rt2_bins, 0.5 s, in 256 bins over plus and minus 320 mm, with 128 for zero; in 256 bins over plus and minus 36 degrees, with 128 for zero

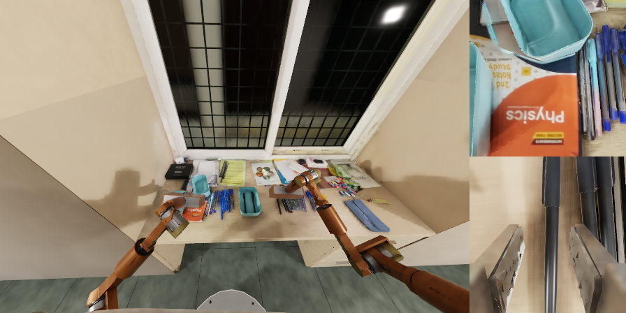R 623 -271 54, 35 0 -94, -2 -100 -1, 22. L 554 211 147, 67 0 -74, -4 -100 -3, 84. Base. Camera 161 -3 737, 78 1 -63, 2 -100 1

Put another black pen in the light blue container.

0 127 127 117 128 129 127 185 128 128 128 128 128 128 1 128 128 128
